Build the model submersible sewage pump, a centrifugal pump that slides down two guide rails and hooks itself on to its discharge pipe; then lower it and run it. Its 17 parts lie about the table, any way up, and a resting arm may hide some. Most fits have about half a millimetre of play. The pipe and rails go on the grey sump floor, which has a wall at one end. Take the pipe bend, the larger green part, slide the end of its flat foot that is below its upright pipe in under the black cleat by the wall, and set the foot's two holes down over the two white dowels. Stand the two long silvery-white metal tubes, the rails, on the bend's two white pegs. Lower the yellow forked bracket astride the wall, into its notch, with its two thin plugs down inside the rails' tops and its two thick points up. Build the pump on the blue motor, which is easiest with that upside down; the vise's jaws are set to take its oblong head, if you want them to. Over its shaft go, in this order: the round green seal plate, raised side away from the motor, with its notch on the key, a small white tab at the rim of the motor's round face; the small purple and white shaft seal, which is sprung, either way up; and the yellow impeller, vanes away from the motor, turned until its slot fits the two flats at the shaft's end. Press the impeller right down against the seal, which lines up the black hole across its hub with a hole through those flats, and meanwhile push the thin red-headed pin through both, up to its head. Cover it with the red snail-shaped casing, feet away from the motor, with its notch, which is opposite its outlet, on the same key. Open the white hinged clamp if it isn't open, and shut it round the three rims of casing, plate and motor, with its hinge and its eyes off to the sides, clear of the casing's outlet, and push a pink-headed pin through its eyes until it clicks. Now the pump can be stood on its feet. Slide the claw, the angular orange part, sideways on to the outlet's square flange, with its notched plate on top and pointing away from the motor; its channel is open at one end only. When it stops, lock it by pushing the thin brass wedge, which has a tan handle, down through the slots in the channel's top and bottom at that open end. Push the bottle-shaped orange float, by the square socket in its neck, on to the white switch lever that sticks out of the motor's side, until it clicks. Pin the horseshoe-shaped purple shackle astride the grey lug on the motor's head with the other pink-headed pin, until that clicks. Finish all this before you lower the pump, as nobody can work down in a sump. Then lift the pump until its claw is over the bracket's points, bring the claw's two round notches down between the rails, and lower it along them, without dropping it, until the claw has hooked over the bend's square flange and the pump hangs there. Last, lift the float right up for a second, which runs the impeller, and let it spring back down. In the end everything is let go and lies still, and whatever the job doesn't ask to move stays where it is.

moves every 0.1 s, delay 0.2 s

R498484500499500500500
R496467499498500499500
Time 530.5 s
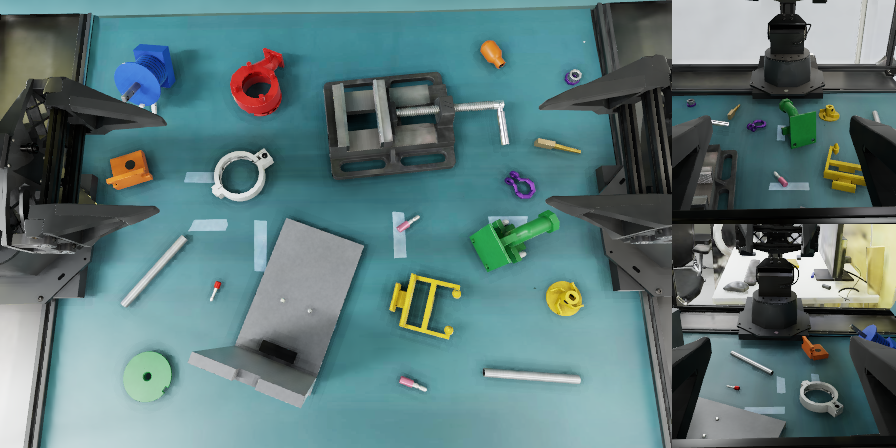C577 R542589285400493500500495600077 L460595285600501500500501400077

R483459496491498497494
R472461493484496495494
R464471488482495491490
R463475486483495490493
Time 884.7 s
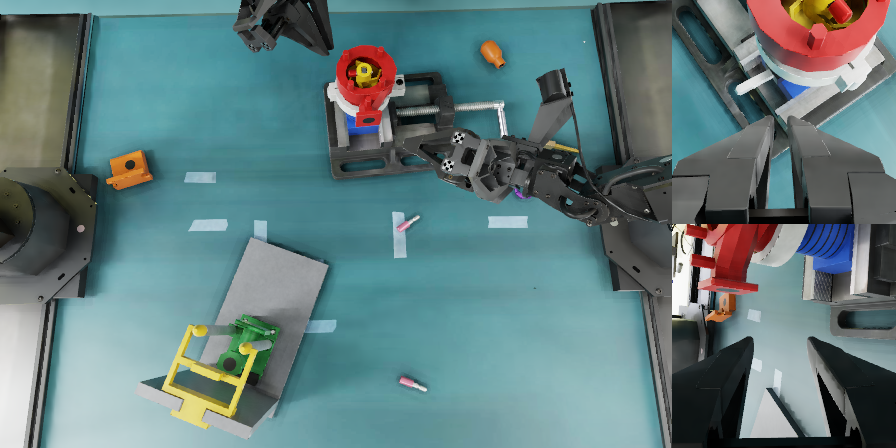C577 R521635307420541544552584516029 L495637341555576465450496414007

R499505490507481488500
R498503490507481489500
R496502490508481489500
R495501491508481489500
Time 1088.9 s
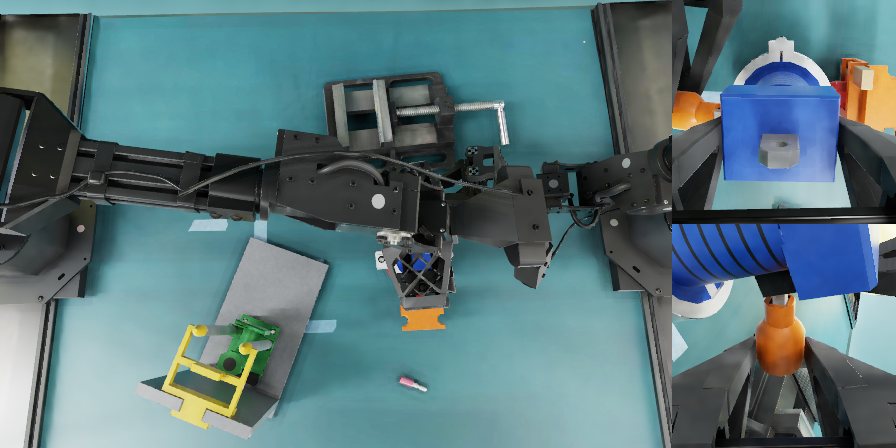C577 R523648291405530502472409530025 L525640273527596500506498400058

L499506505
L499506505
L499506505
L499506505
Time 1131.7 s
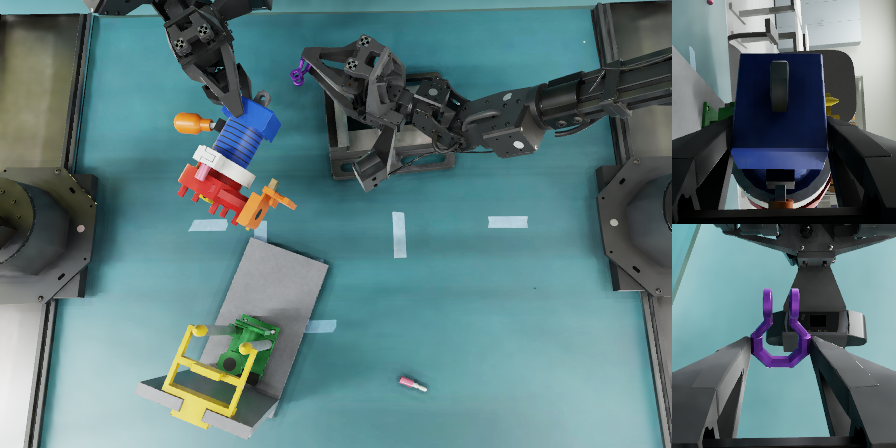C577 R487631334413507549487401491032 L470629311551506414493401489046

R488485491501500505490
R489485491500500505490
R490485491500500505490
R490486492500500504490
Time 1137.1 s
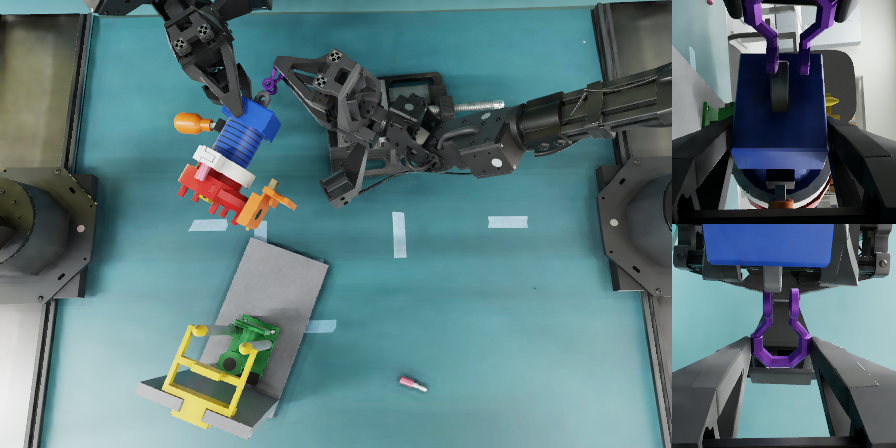C577 R480626328415505552487402488032 L470629311551506414493401489046

R499504497
R499504497
R499503498
R499503498
R499502498
R499501498
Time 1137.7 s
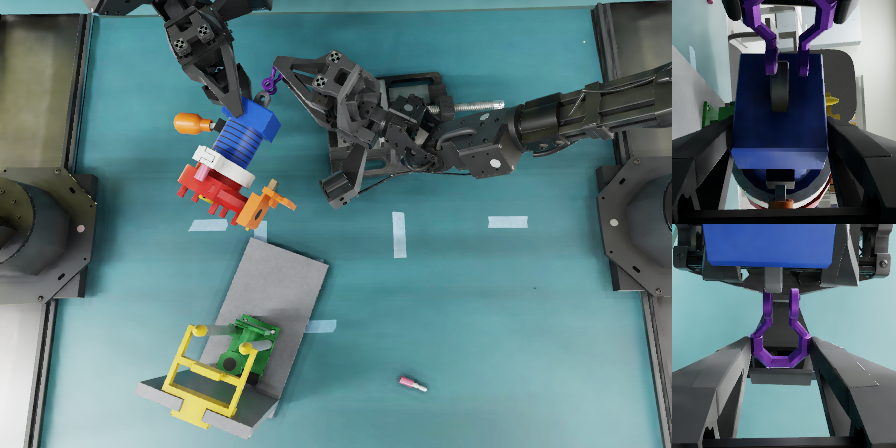C577 R480626328415505552487402488032 L470629311551506414493401489046

R500502498
R500501498
R499501498
R499501498
R500501498
hold
R502498506
R502498508
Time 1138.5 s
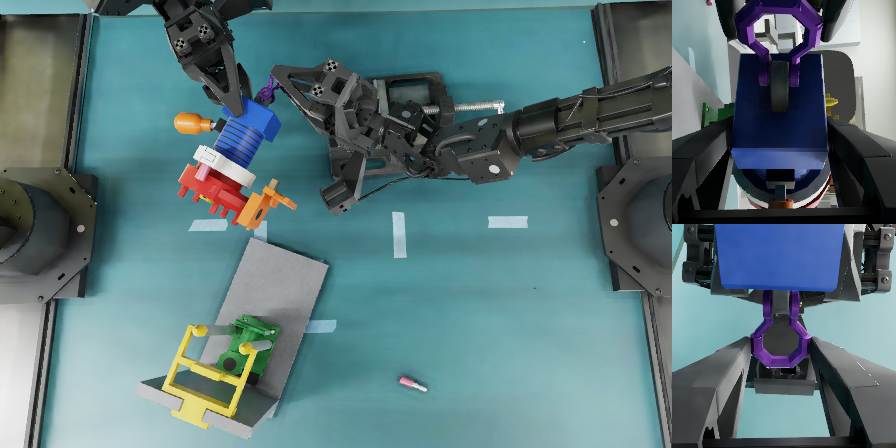C577 R479627325414506550486402488032 L470628311551506414493401489046

R502498507
R502498506
R501499505
R499498503
hold
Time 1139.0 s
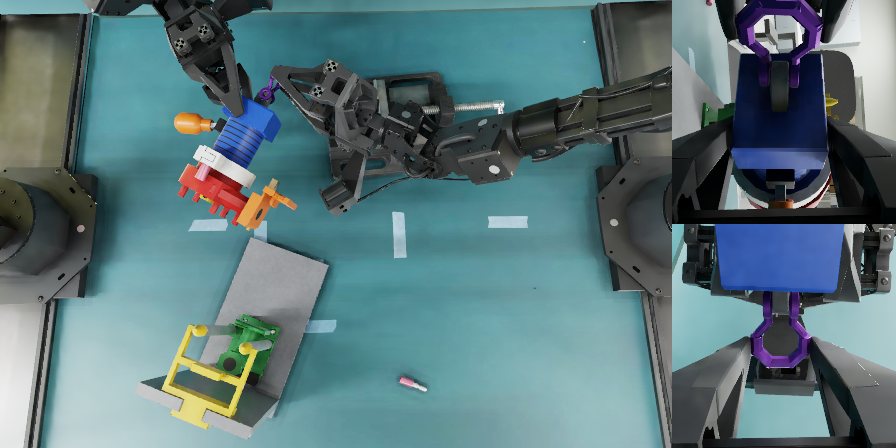C577 R479627326414506550486402488032 L470628311551506414493401489046

hold
hold
hold
hold
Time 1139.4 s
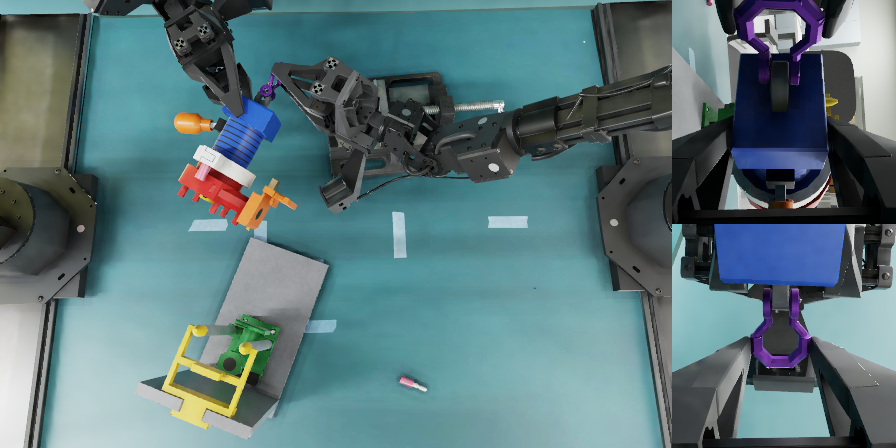C577 R479627326414506551486402488032 L470628311551506414493401489046

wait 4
R499500497
R499500496
R498500495
R498501493
R498500493
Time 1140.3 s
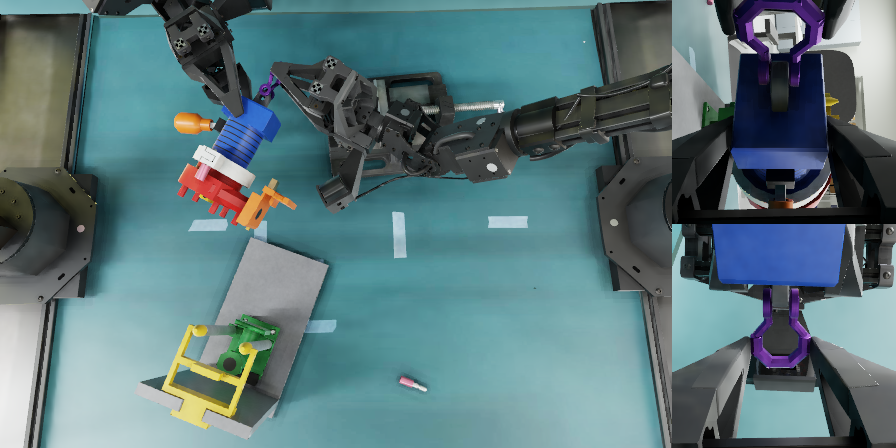C577 R479627327415506552486402488032 L470629311551506414493401489046

R499500494
R499500494
R499500494
R499500494
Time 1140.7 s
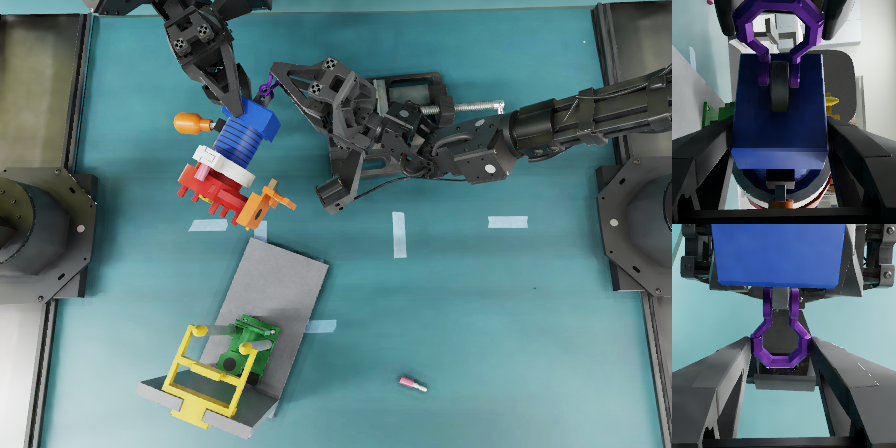C577 R479627327415506552486402489032 L470629311551506414493401489046

R499500494
R499500494
R499500495
R499501496
R499501497
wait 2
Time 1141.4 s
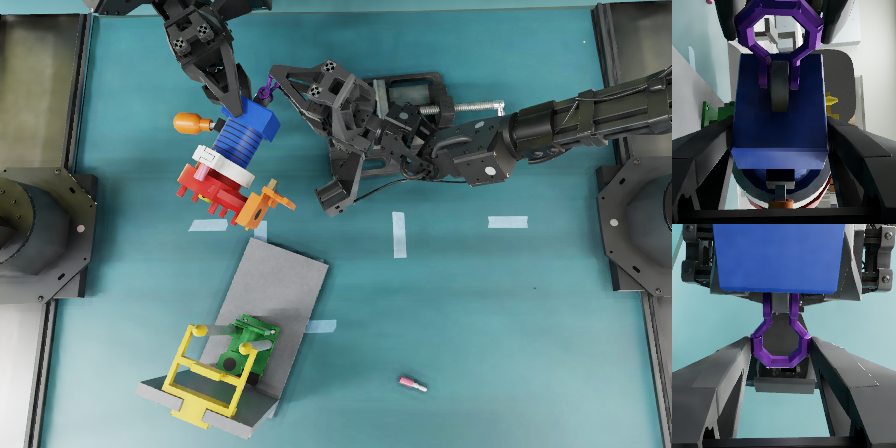C577 R479627326415506552486402488032 L470629311551506414493401489046

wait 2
R499500499
R499501498
R499501498
hold
R499499502
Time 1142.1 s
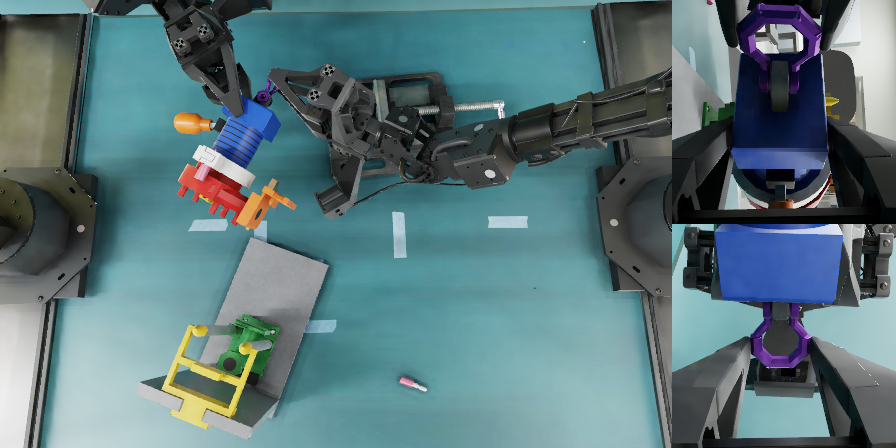C577 R478627324414506551486402488032 L470629311551506414493401489046

R500499503
R500499503
R500500502
R500499502
R500499502
R500499502
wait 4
R500499503
R499499503
R499499503
R499499505
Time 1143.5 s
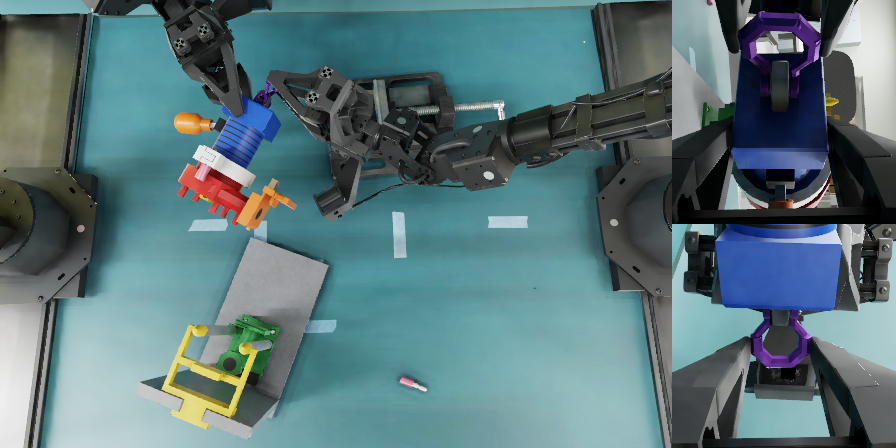C577 R478627324414506551486402488032 L470629311551506414493401489046

R499499504
R500499504
R500499503
R500499503
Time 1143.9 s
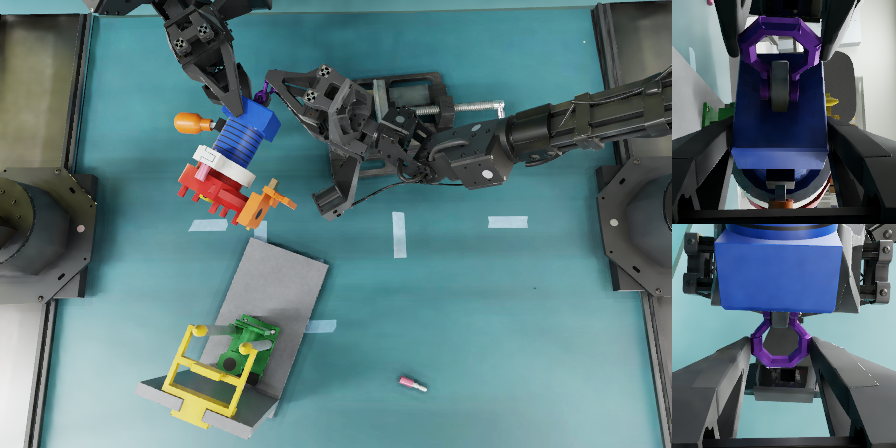C577 R478627324414506551486402488032 L470629311551506414493401489046

R501499504
R501500503
R501500503
R501499503
R501500502
R501499502
R501500502
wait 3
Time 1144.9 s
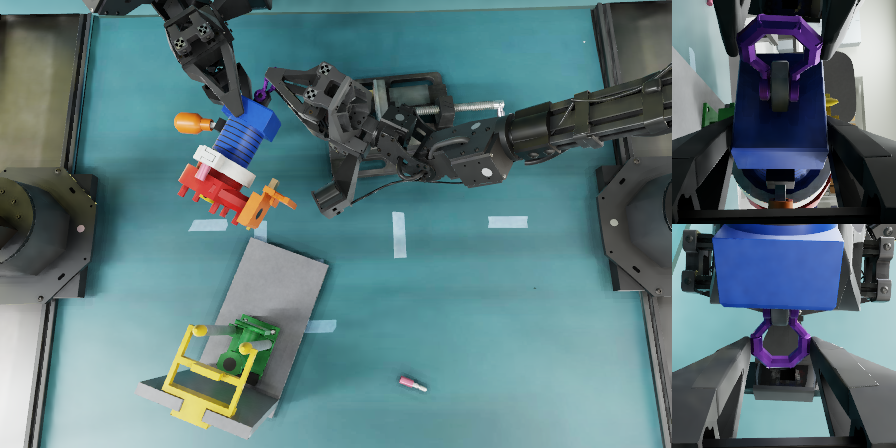C577 R478627325414506551486402488032 L470629311551506414493401489046

hold
hold
R501500499
R501500498
R501500498
R501500498
R501500498
R501500498
R501500498
R501500498
R501500498
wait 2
R500500499500501500490
R500500498
R500500497
